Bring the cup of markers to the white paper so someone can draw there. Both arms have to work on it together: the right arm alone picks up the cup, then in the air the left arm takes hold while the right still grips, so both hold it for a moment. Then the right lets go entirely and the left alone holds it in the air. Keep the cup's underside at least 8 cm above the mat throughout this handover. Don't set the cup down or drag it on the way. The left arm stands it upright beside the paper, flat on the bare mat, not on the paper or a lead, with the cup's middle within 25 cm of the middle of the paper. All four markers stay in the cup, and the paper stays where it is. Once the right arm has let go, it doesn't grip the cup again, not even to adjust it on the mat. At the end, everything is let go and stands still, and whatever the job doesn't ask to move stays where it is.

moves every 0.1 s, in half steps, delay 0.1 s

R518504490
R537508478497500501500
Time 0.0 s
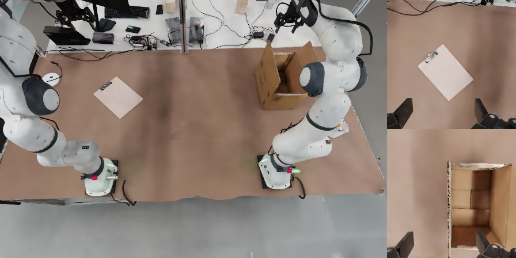C567 R626692474499600495600501504087e628644361 L369674458502599510599496513088e361637335

R560512462494502499492
R578514449491502499492
R582512437491502499495
R585510430488500500496
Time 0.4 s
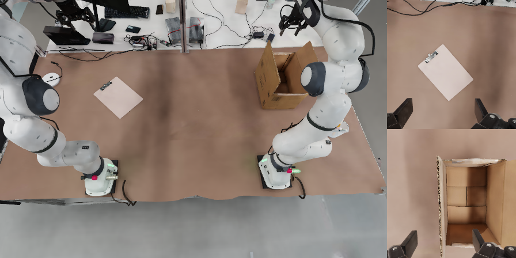C567 R634694472499600492600501502079e629644360 L369674458502599510599496513088e361637335

R582510426488500500500
R580510425488500500500
R580512425488500500500
R583514424488500500500
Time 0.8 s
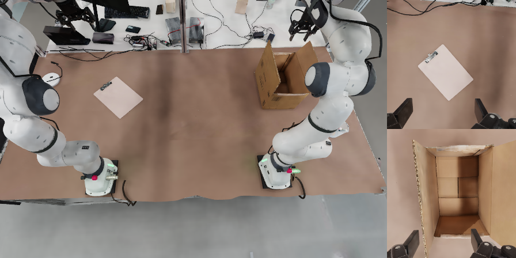C567 R646696465499599487600501500075e631642357 L369674458502599510599496513088e361637335

R583514424488500500500
R583516424489500498492
R580516425488500497492
R579516426487498499494
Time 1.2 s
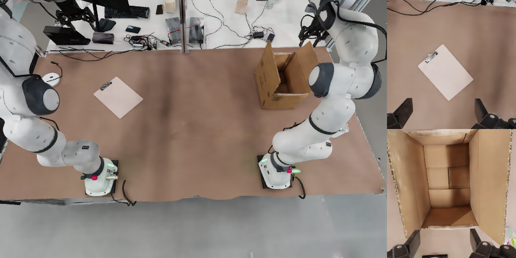C567 R661700456498598481600501498067e634641354 L369674458502599510599496513088e361637335

R577518427488498500500
R578520428488500500500
R578520428488500500500
R577522427488500500492
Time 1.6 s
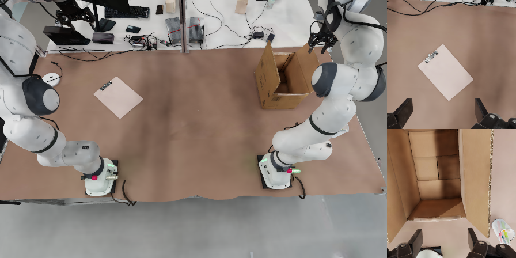C567 R673703448498597476600501497067e636641353 L369674458502599510599496513088e361637335

R577522427488500500492
R576522429488500500495
R575524431488500500496
R574526432488500500500
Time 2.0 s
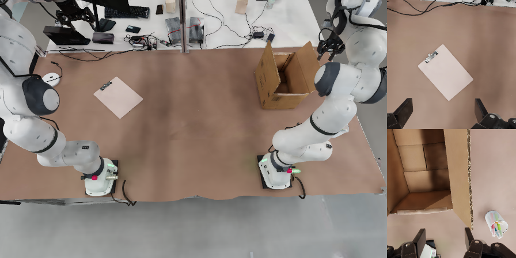C567 R685708439498596470600501495058e638641352 L369674458502599510599496513088e361637335

R573530434488498500500
R573534437488498500500
R576538441488500500500
R577540446488500500500
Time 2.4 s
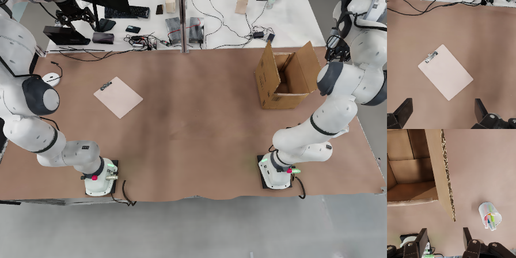C567 R694712431497594465600501494054e640641352 L369674458502599510599496513088e361637335

R579544450491500499478
R580546453491500499478
R579548454491498499482
R579550454491498499491
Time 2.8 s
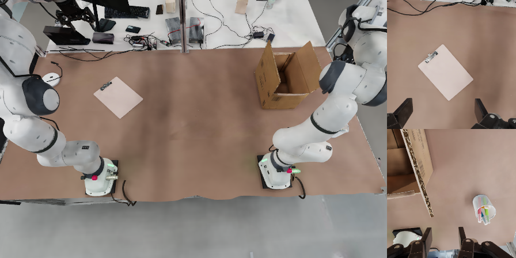C567 R705718423495592460600501492037e643642353 L369674458502599510599496513088e361637335

R579552454491498499500
R576552455491500499500
R576554455491500499500
R576556455491500499500
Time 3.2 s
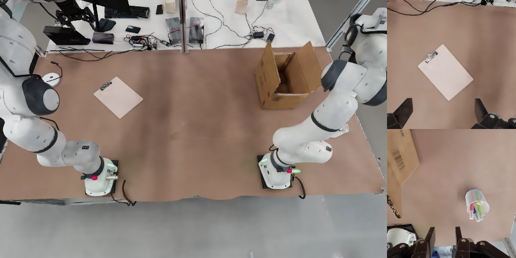C567 R715725416494589455600501490032e647644356 L369674458502599510599496513088e361637335

R575556454491498499500
R575558454489498498500
R572560455489498498500
R570560454491500499500
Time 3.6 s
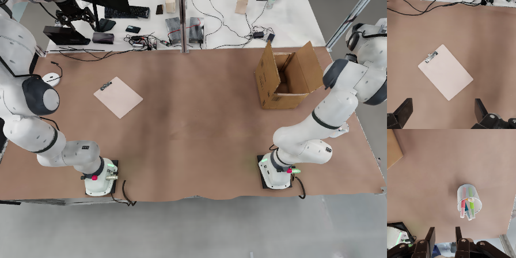C567 R725734409493587450599501489032e651647359 L369674458502599510599496513088e361637335

R568560453491500499500
R569560451491500499500
R567560451491498499500
R562564451493498500500
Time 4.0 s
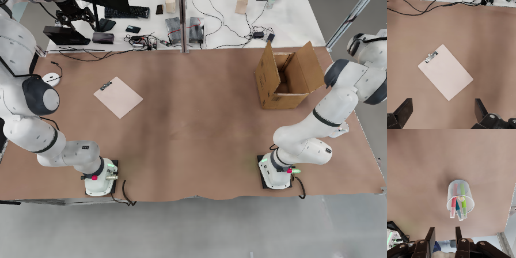C567 R734743401492584446599501487032e656651362 L369674458502599510599496513088e361637335

R559566449494498499500
R556568450
R543568449
R530564450
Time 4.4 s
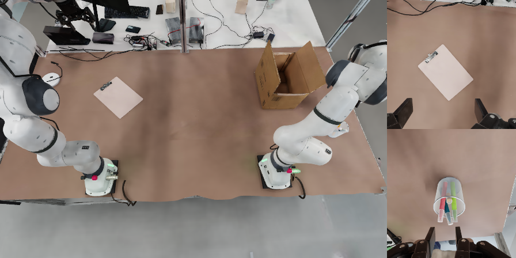C567 R742755393491582443599500486032e660655364 L369674458502599510599496513088e361637335

R520554456
R513544463
R509534470
R508526475
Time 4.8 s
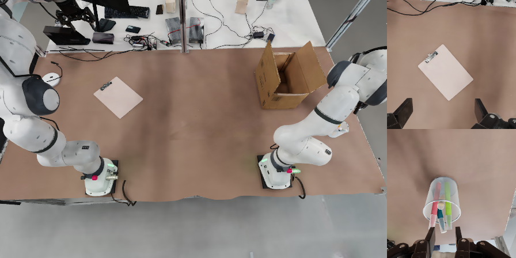C567 R744762388491581443599500485032e662656364 L369674458502599510599496513088e361637335

R506522478
R505518480
R506516483
R506514483
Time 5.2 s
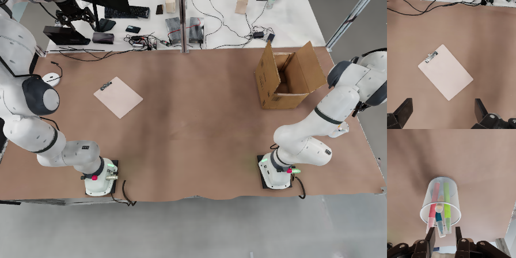C567 R744766386491581443599501486032e662656364 L369674458502599510599496513088e361637335

R506514483
R506512483
R507508485
R507504488
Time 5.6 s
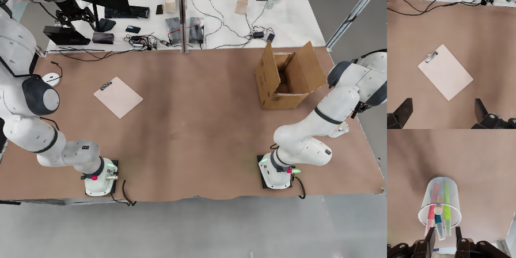C567 R743768384491581443599501486032e662656364 L369674458502599510599496513088e361637335

R507500492
R509498494
R506498494
R502496497
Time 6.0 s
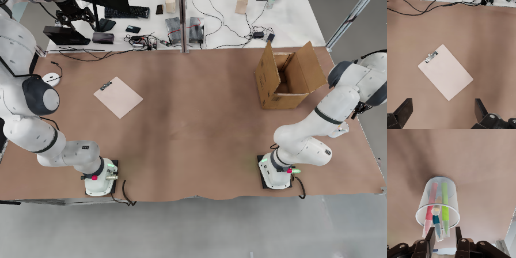C567 R744769384492582443599500487032e662656364 L369674458502599510599496513088e361637335

R498496496
R496494500
R496496500
R496496502
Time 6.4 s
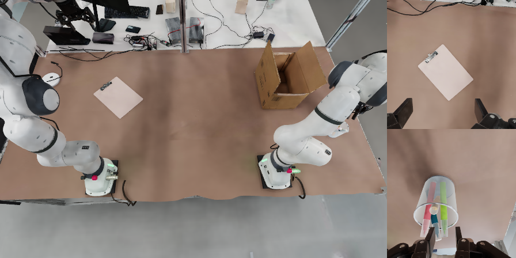C567 R745768383493582443599500487032e662655363 L369674458502599510599496513088e361637335

hold
hold
hold
hold
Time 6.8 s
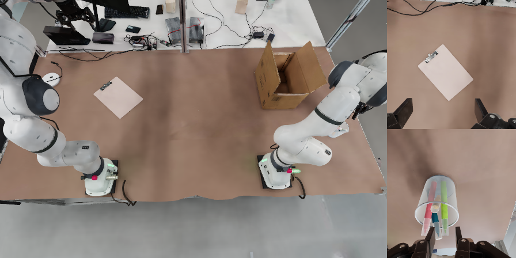C567 R744768383493582443599500487032e662655363 L369674458502599510599496513088e361637335

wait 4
R518514494
R533526487
R535544477
R533558469
R524552475
R513550478
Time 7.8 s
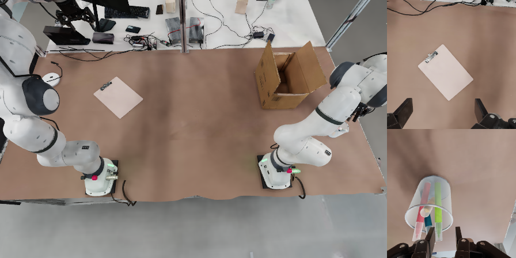C567 R748772380493582444599500487032e664656363 L369674458502599510599496513088e361637335

R507542481
R504532486
R505528484
R507526485
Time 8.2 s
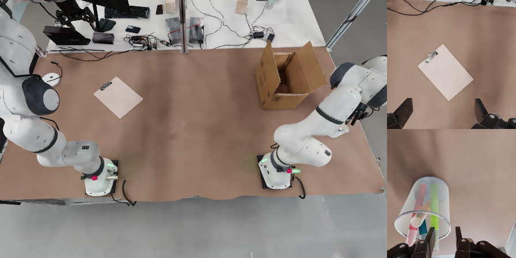C567 R748778377493582444599500487032e666658363 L369674458502599510599496513088e361637335

R507524485
R507520488
R507520488497500501489
R507520488497500501489
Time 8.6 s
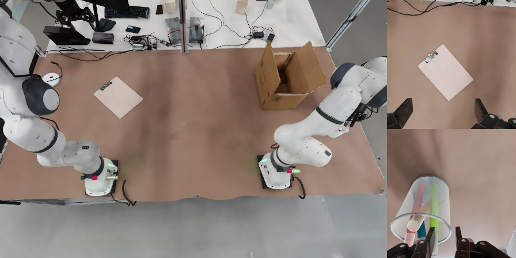C567 R747780375493582444599500487031e666658363 L369674458502599510599496513088e361637335

R508524486498500499492
R510524487
R509520489
R510514492
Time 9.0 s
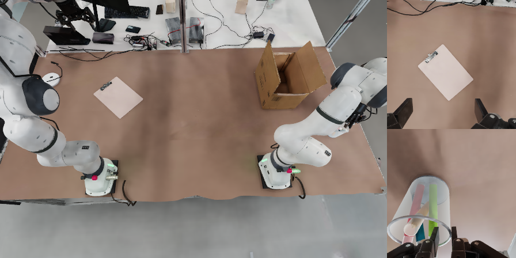C567 R747782374493582444599501488021e667658363 L369674458502599510599496513088e361637335

R510510495
R509508496
R509506496
R509506496
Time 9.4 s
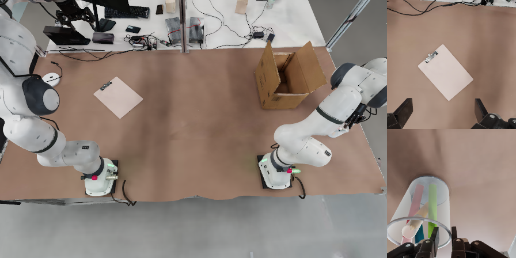C567 R747783374493582444599500488021e667658363 L369674458502599510599496513088e361637335

R509504496498500499478
R507502500498500499478
R505500503498500499482
R502498504500500500491
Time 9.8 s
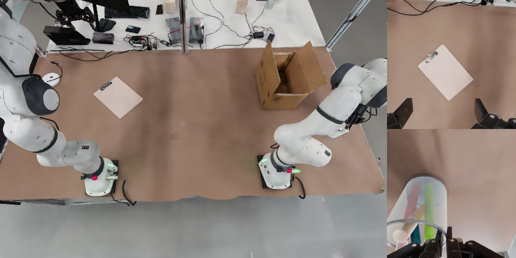C567 R748784373493582443599500487009e667659364 L369674458502599510599496513088e361637335

R502498504500500500491
R501498505500500500491
R501498503
hold
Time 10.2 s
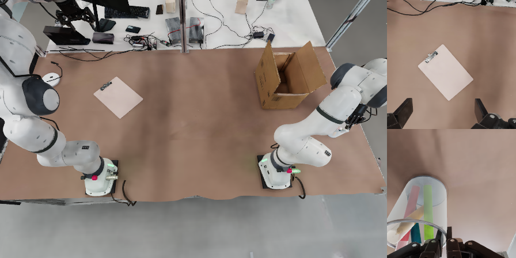C567 R749784373493582443599500488009e667659364 L369674458502599510599496513088e361637335

hold
R497498501
R496498500
R496498500
R496498500
R497498498
R497498498
R497498498
R496498500
R496498500
R496498500
R496498500
R496500500
R497500501
R497498501
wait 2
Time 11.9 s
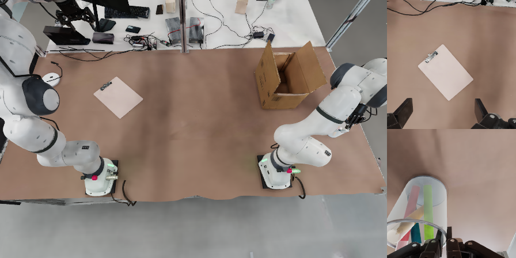C567 R749784373493582443599500487009e667659364 L369674458502599510599496513088e361637335

R499476502
R499452502
R499418502
R500390500
R500372500
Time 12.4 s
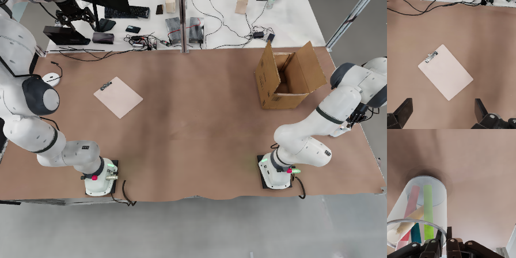C567 R748778373492582443599501487009e666657363 L369674458502599510599496513088e361637335

R499366497
R501380494
R502396492
R505434491
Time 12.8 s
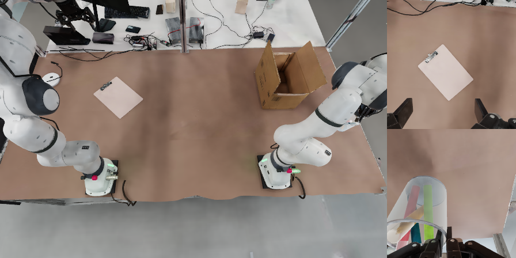C567 R748760374491583445599502486009e662651358 L369674458502599510599496513088e361637335

R508464491495496497491
R508486491495496497491
R511496490493496496491
R511496490495496497491
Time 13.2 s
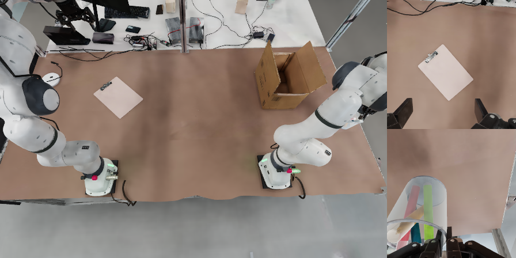C567 R747754374491583445599502486009e660649356 L369674458502599510599496513088e361637335

R511496490495496497491
R509498494
R505500496
hold
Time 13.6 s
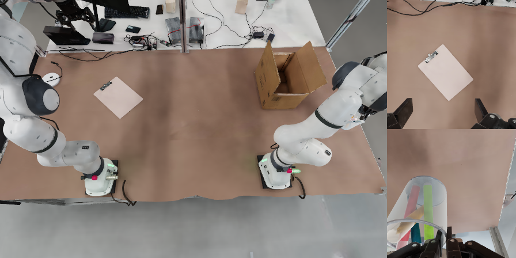C567 R748753373492582443599501488009e660649356 L369674458502599510599496513088e361637335

hold
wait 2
R480488506
R458472512
R435456519500502500491
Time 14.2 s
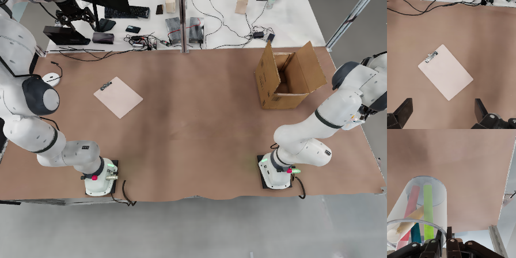C567 R748753373493582443599501488009e659649356 L369674458502599510599496513088e361637335

R418442520501506498491
R410434521502508497491
R407434519503510495491
R406434516505512496491
